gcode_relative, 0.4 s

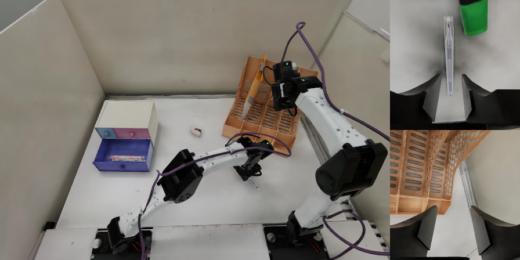R 416 -344 263, 58 -53 -61, -26 -84 48, 54. L 240 -189 19, 28 -13 -95, 47 -85 26, 36. Camera -124 53 795, 62 -2 -78, -3 -100 0

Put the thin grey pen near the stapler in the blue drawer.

T1 G91 G1 X0.0 Y0.0 Z0.0 A0.0 B0.0 C0.0 S54.6
T2 G91 G1 X0.2 Y-0.5 Z-3.0 A-0.1 B-0.1 C0.5 S0.0
